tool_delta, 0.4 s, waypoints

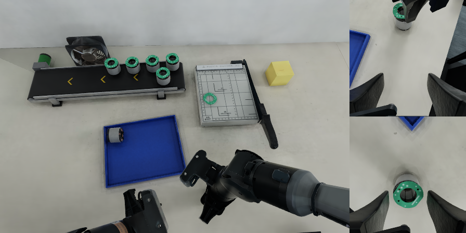R 105 568 78, -2 100 1, 60 0 80, 53. L -30 548 10, 53 82 22, 40 -1 -92, 62. Camera 589, 0 89 46, 100 0 0

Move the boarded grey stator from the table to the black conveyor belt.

R508511479500500505501 L500500500500500500501
